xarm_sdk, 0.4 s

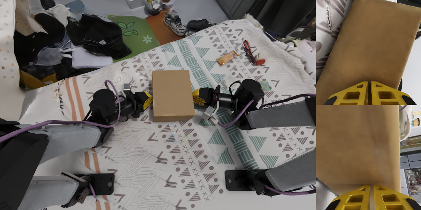R 323 -103 63, 26 96 -14, 25 8 96, 4. L 315 75 66, 47 -82 -32, 42 -11 90, 3. Camera 138 48 551, 29 -1 -96, -2 -100 1
right.set_servo_cartesian([323.4, -103.3, 63.1, 98.5, -12.8, 163.0])
right.set_gripper_position(34)
left.set_servo_cartesian([314.8, 74.5, 65.6, 109.2, 17.0, 35.8])
left.set_gripper_position(31)

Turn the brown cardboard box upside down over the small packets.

right.set_servo_cartesian([318.9, -132.4, 81.4, 98.6, -14.1, 163.7])
right.set_gripper_position(32)
left.set_servo_cartesian([312.9, 107.6, 86.7, 109.6, 17.3, 36.9])
left.set_gripper_position(32)
